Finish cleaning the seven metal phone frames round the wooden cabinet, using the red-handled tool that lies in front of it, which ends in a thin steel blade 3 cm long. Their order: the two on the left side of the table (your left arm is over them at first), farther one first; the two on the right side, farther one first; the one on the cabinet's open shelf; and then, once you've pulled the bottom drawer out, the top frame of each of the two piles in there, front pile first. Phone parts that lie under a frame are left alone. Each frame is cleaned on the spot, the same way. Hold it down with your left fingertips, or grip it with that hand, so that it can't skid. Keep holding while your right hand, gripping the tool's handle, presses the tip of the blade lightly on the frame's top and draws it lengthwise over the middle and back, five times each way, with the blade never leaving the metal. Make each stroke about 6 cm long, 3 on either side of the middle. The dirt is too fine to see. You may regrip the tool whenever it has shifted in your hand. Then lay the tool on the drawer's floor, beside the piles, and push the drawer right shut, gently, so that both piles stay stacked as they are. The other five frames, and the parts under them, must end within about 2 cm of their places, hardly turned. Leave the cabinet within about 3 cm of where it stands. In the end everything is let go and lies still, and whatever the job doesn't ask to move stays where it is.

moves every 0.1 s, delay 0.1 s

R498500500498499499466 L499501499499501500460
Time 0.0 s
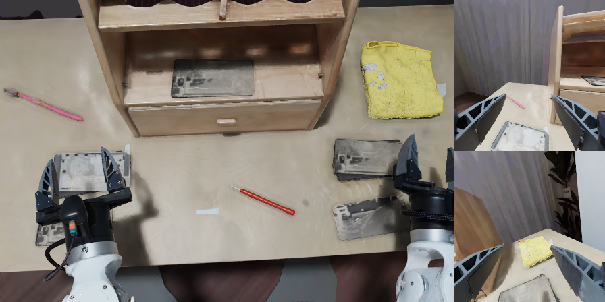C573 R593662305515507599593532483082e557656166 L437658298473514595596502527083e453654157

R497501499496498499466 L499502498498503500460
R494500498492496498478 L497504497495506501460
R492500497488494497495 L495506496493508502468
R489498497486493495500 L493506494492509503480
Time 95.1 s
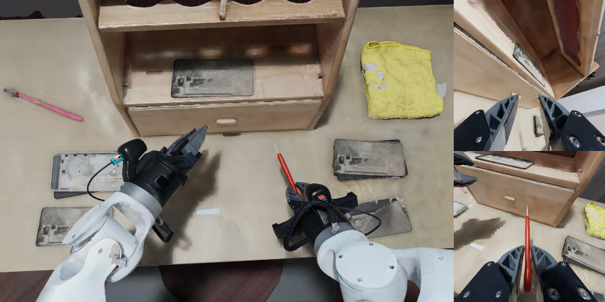C573 R532678287474569568592497538010e612590230 L491663311554525580552415491036e419654189

R506538486504502503491 L503520500494496486500
R505537487505502503491e495529502 L503520501494496487500
R504525490503502501491e498521499 L501514500496498492500
R503522491502502501491 L501512501497498493500
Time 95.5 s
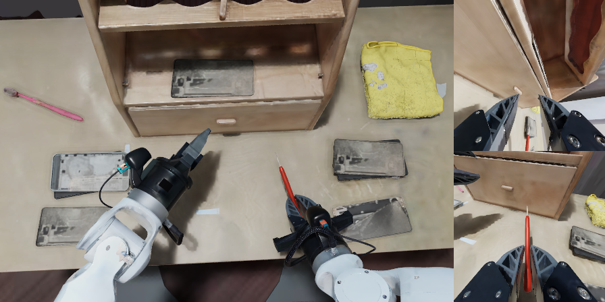C573 R534691283473562574593499536010e610599232 L493669311555520581536407499036e425656186

R501518496504501503491 L501512501497498491500
R503520494503501502491 L502514500496498492500
R502517495503500501491 L501513501496498493500
R501515496504500501491 L502511501497498492500
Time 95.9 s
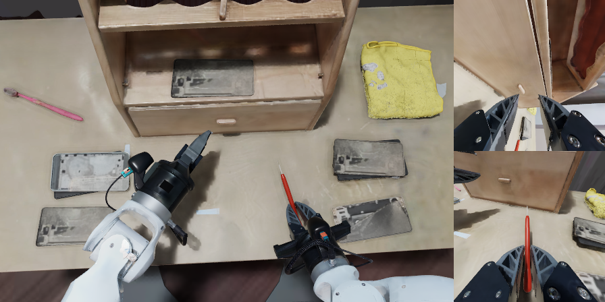C573 R535697281472557578594500534010e608605233 L493673312554517582525403503036e428657185

R502513497503500501491 L501512500497498493500
R502513496504500501491 L500511500497498494500
R501510497506500501491 L500509501498498495500
R502511496506500501491 L501510501498498495500
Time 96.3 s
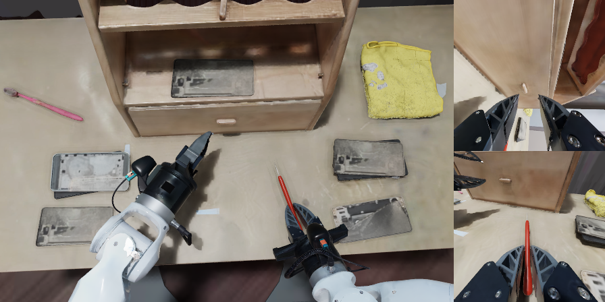C573 R534701282470549582594500534010e606610234 L494676312554514583515401507036e431658185

R502509496 L501507499498499496500
R502508496503500500491 L501506499498500497500
R501505497505500501491 L500505500499500497500
R502505497 L501505500499499497500e508502498
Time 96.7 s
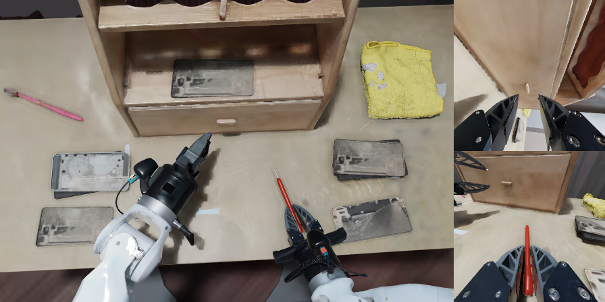C573 R534702281469542585594500534010e604614234 L494678312553513584509401509036e433659185

R502506497e502505494 L501504500e508502498
R502505497e502504494 L501504499
R503505496 L499503500
R503505496 L500502499
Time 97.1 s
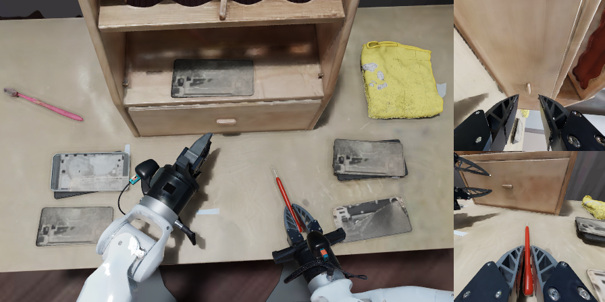C573 R534702282469540586594500534010e604615233 L494679313553512584507401510036e435659184

R503505496
R503505496
R503505496
R503505496
R503505496
R503505496
R503505496
R503505496
R503505496
R503505496
R502499496498498498491 L502500503
R502494497497496497491 L504501506
R500479499496491495491 L508501511499501499500
R497467503496488493491 L511502513
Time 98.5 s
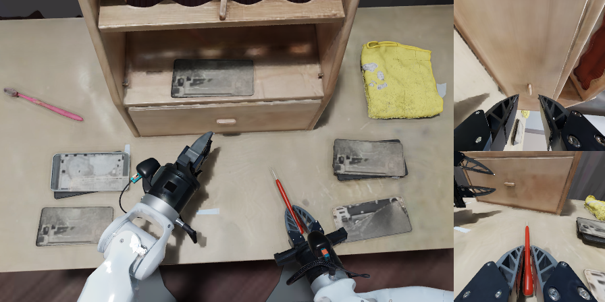C573 R534701280465544583592498539010e607612232 L495680314553512584507401510036e435659186

R499473505499493496491 L507500509
R498472505499492497491e516478480 L507501508
R497469501496488494491 L508502511
R500468506498492495491 L508501510
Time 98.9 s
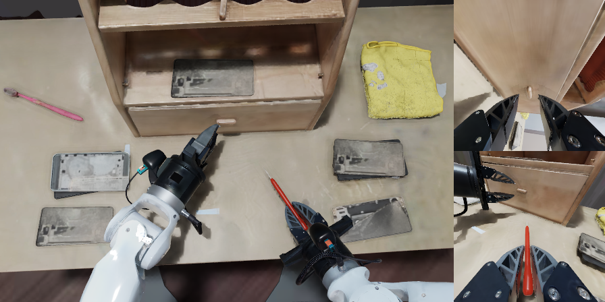C573 R533691281457551574584493553010e614601226 L498680318554512583506401511036e438660190

R498467506499491496491 L505501507
R496466504497488494491 L504501506
R498468506498492495491 L504500504
R497466507499491496491 L503499503
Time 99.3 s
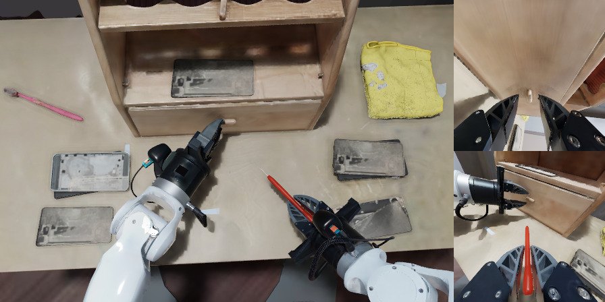C573 R532679282451559565574489566010e620593215 L500681321554513583506401511036e439660193

R496464504497488494491 L502500502
R498467507499491496491 L502499501
R497468508500491496491
R498472505498491495491
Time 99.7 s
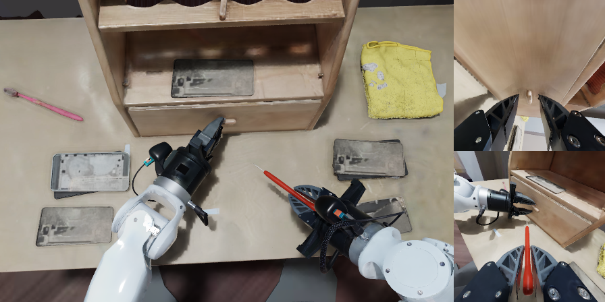C573 R530668282447565554563487577010e622590208 L500681322554513583506401511036e440660194

R497470506499492496491
R498479504500494497491
R499483504500495498491
R499486503499495497491
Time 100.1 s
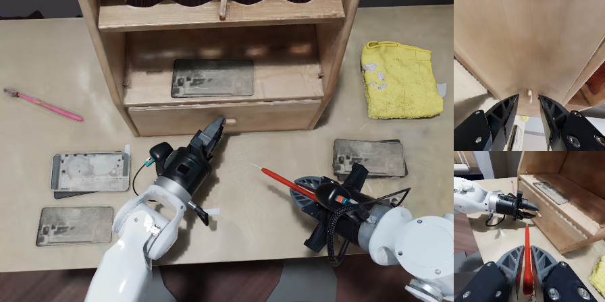C573 R529659283445570546553486584010e622588206 L501681321554513583506401511036e440660194

R500486504499495497491
R499489502499496498491e500501502
R500491503500497498491e500502501
R500492502500497498491
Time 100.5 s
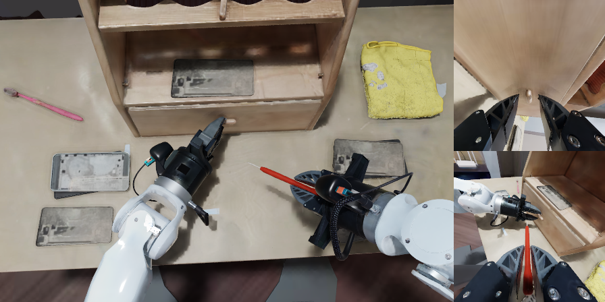C573 R529655284445572541547486587010e622587207 L501681321554513583506401511036e440660194

R500492502499497498491
R499492502499497498491
R500494502
R500497501
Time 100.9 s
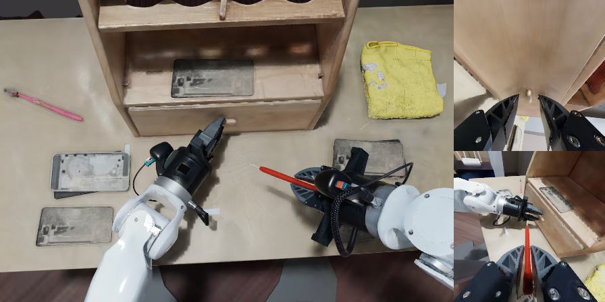C573 R528652284445574538543486589010e622587209 L501681321554513583506401511036e440660194

hold
hold
hold
R498493501498493497491 L500500500500500500464
R496486500496486493491 L500500500500500500464
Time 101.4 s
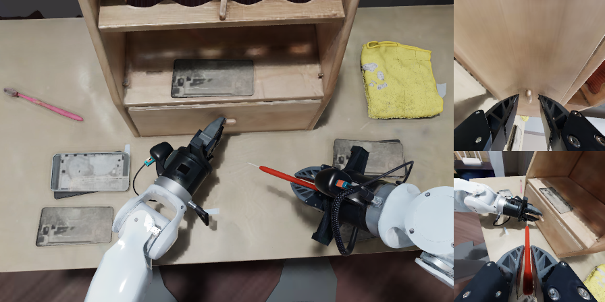C573 R528651284445575536541487590010e621586210 L501681321554513583506401511029e440660194

R496484504497484491491 L500500500500500500478
R495487504497484491491 L500497501501500499492
R496490503496484491491 L500497501501500499492
R496490503496484491491 L500497501501500500492
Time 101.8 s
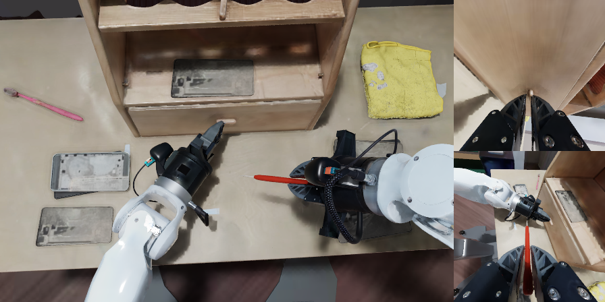C573 R526647283448583518517490598010e617579219 L501682321554513583507401511009e440660194

R495490503496485491491 L500497497
R495490503496484491491 L500498493
R495491503496485492491 L500498485
R496492503496486492491e481487523 L501497478
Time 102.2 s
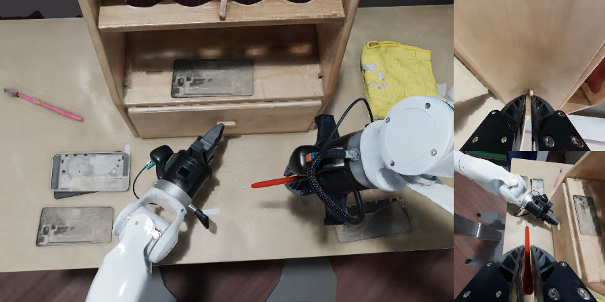C573 R524643283456590501493496600010e610571229 L501682319554513583507401511009e439660191

R497494502497490494491e485492517 L501497471
R497496502498493497491 L501497467
R499499501499497498491 L501497465
L502497465
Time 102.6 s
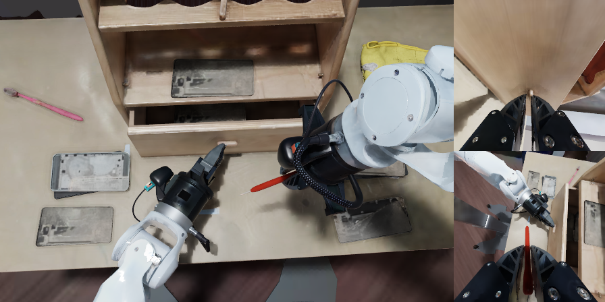C573 R523641283463593492480501598010e604567235 L501682308553513583507401511009e437659181

L502497465
L502497464e498492467
L502497464e499491467
L502497464
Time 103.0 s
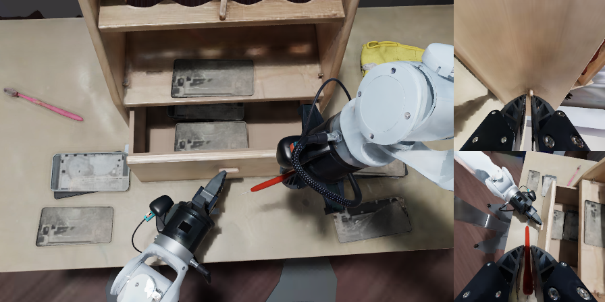C573 R523641283464593492480501598010e604567236 L502682294553513584507401511009e435657169

L502497464
L503497464
L503497464
L503497464
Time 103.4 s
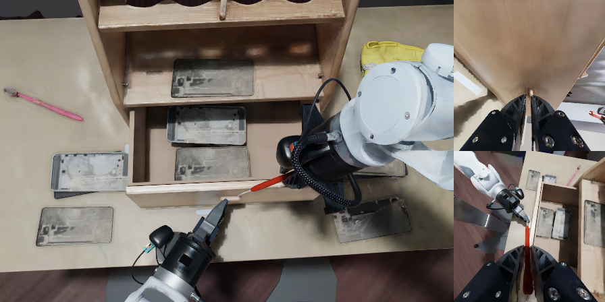C573 R523641283464593492480501598010e604567236 L502682280553513584507401511009e433652158

L503497478
L503497481
L503497478
L503497476
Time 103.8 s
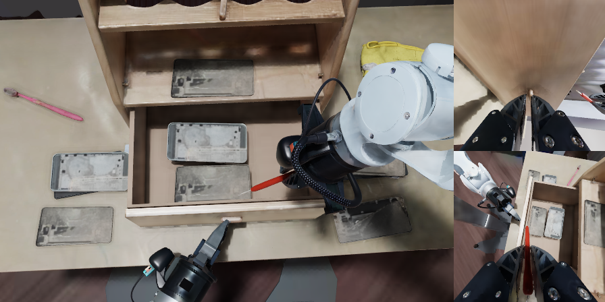C573 R523641283464593492480501598010e604567236 L503682270553513584507401511009e432647151

L503497486
L503497489e503494491
L503497488e503494490
L503497488
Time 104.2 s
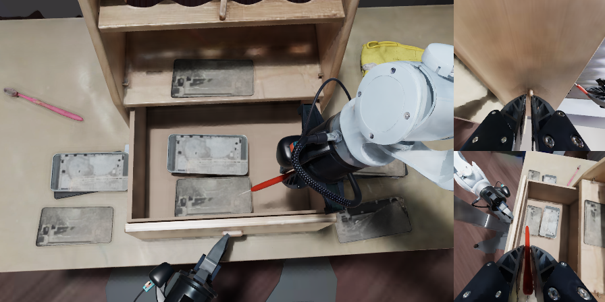C573 R523641283464593492480501598010e604567236 L503682264553513584507401511009e431644147

L503497490
L503497490
L503497493
L504497493
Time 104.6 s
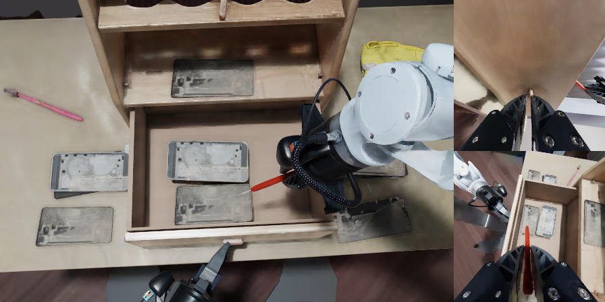C573 R523641283464593492480501598010e604567236 L503682261553513584507401511009e431642144

L504497492
L504497492
L503497495
L503497497
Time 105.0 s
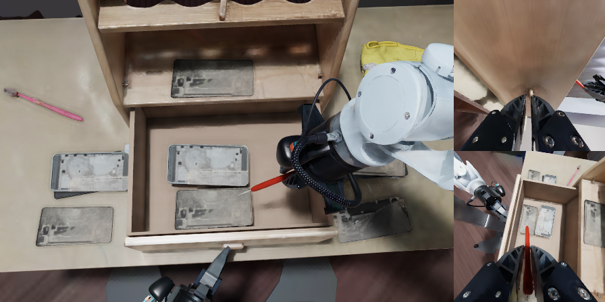C573 R523641283464593492480501598010e604567236 L503682259553513584507401511009e431641143

L504497497
L504497498
L503497498
L503497498
L503497498
L503497499
L503498499
L503498499
L503498499
L503498499
L503498499
L503498499
L503498499
L503498499
L503498499
L503498499500501499514
L503498499500501499510
L501498500500500499507
L495505502
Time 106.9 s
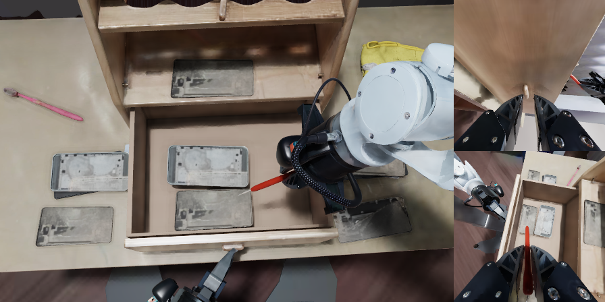C573 R523641283464593492480501598010e604567236 L505679258555511583505401510019e431641143

L495506502
L496506501
L497504499
L498502496
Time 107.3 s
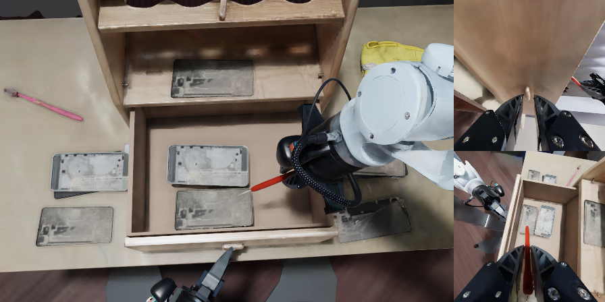C573 R523641283464593492480501598010e604567236 L504680259554512584506401510019e431641143

L497502490
L496501486
L495498485501502502500
L494495486502504503500
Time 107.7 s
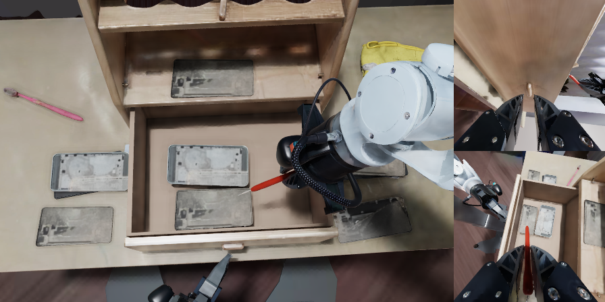C573 R523641283464593492480501598010e604567236 L503680255554512583506401510019e429638141

R499503500500500502491 L493489491505507506500
R497506500500500503491 L493484495507509509500
R495513498498500506491 L492479499508511510500
R492517497497499508491 L492477500509513511500
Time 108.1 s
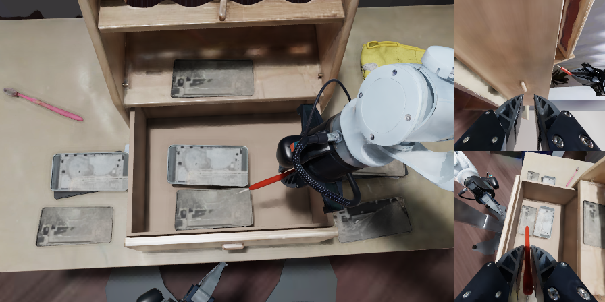C573 R522642284461592492480500598010e604568236 L500676252561512578517401502019e421634142

R492520497496500509491 L491476501510513512500
R492521498496501509491 L492476502510513512500
R493522498497501508491 L492476501510513511500
R494522498497500508491 L492477501510513511500
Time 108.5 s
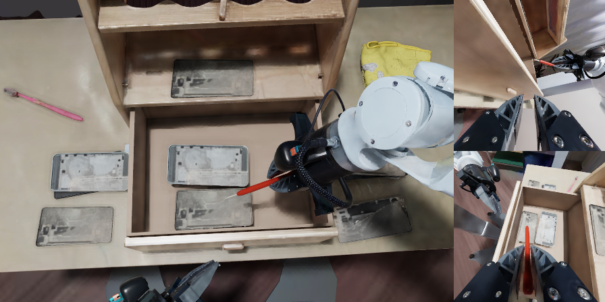C573 R518650283451586488479501598010e605574237 L497667252573514567532406485019e409629147

R496521497497500506491 L492477502510513512500
R498521498498501504491 L492477502510513512500
R498519498499500503491 L493480505510512513500e482489517
R499519499e501514502 L494484507509512513500e486493518
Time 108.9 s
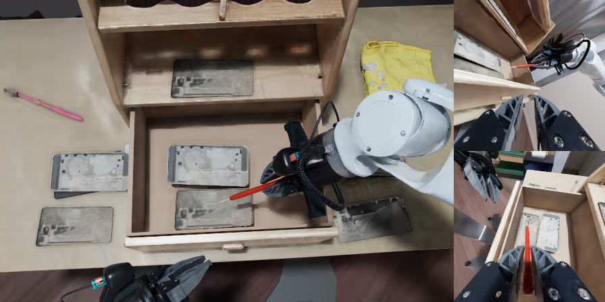C573 R516658283444582486479502598010e606579238 L493658253581519555543416466019e398623155

R500518499e500513502 L494490513509510515500
R499516499 L495494517509509516500
R500513499 L497495517509509516500
R500512499 L497496518509509516500
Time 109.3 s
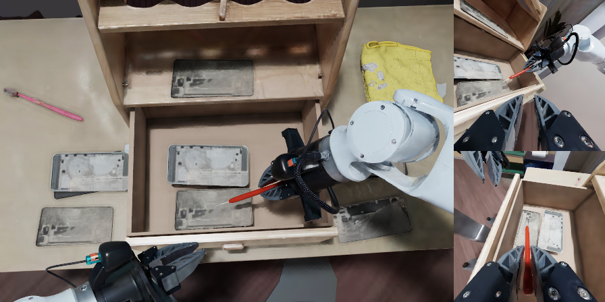C573 R516664283444581486479502598010e605583239 L491654258583531546554431451019e392622164

R500511499 L497497518508509516500
R500510499 L496499519508509516500
R500509499 L496499519508508516500
R500508499 L496499519508508516500
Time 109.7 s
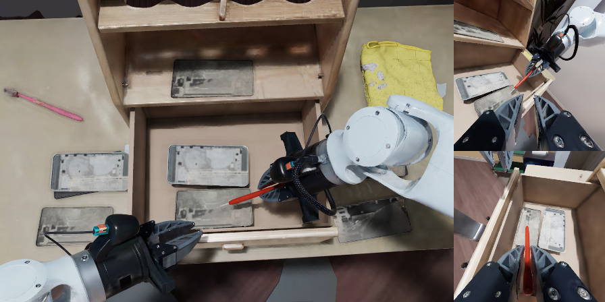C573 R516668283444581486479502598010e605584240 L489653265579546540560451437019e388621178

R500506499 L497499519508509516500
R499505499 L496499519508508516500
R499503499 L497499516504507516500
R500503499 L497501514501506516500e504498538
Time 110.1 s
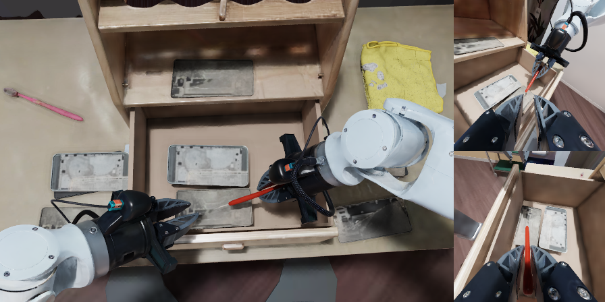C573 R516670282444581486479502598010e605585240 L488653272571560536561472426019e388622192

R500502499 L496502512498504516500e499482544
R500502499 L494505508494502518500
R500502499 L495506507492502518500
R500502499 L493507508492501519500
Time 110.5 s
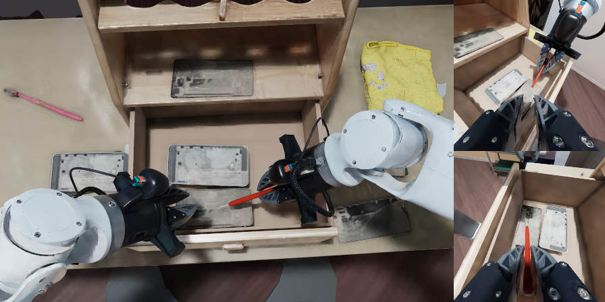C573 R516671282444581486479502598010e604585240 L487654276558576528562481424019e389614210

R500502500 L491508508491501520500e511435551
L491507508491501521500e520433549
L488507510491500522500e528432545
R500501500 L488506511492500521500
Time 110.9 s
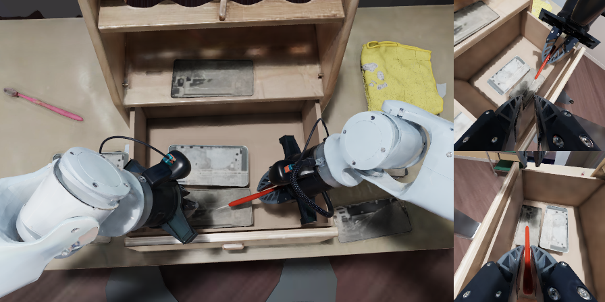C573 R516672282444581486479502598010e604585240 L486656277538591515564486425019e393592229

L489506511493500520500
L490506510492500519500
L490506510492500519500e560437520
L489506511493500519500
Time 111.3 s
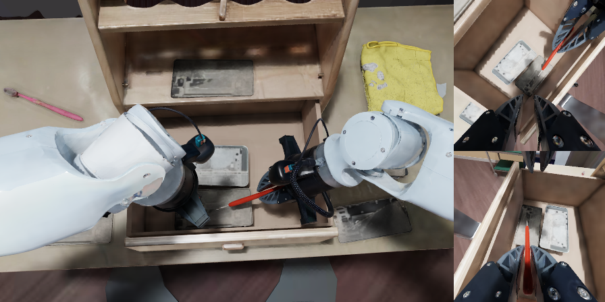C573 R516672282444581486479502598010e604585240 L484658279513599501566492425019e411568243

L489510510495499516500
R500501500 L490515508495499512500e551480508
L493524504496499507500e537495508
L494530505500499505500
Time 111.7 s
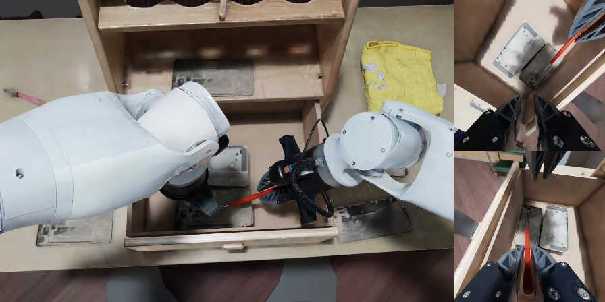C573 R516672282444581486478502598010e604585240 L482663281494600492566498425019e433555248

L496533501
L498530499
L497523501e516504505
L497519500e519499502
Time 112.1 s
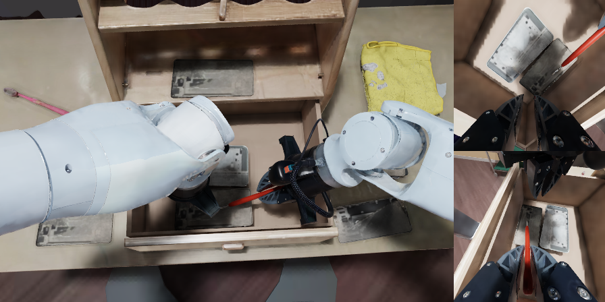C573 R516672282444581486479502598010e604585240 L481675282492599492567499425019e439558252

L496515501
L496513501
L497511500
L497509501e514498500
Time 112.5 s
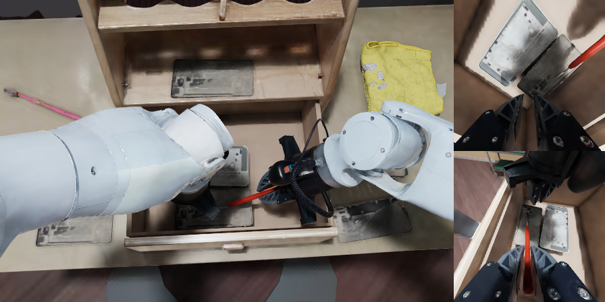C573 R516672282444581486478502598010e604585240 L481680282492599492567500425019e444559253

L498507501e517495499
L496506502
L497507502
L498508500
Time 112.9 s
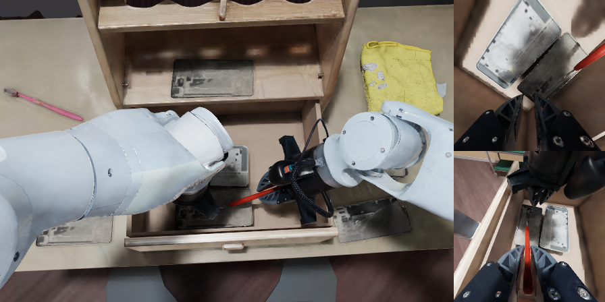C573 R516672282444581486478502598010e604585240 L481683282491599492567500425019e448559253

L498505500e508500500
L497503501e508498499
L497500501
L498500501
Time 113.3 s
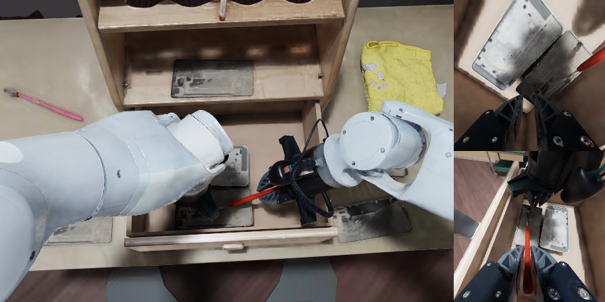C573 R516672282444581486478502598010e604585240 L481685282491599492566500425019e450559254

hold
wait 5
R500502500499501500491 L499504500500501499500
R501504501 L499507501
R501504501499502500491 L499509502
